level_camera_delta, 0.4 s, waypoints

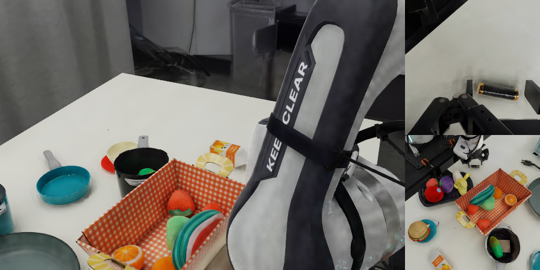R 90 537 292, -1 97 -23, -90 -11 -41, 65. Camera 556, 0 52 86, 100 0 0

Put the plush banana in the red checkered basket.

R500498500500500500507
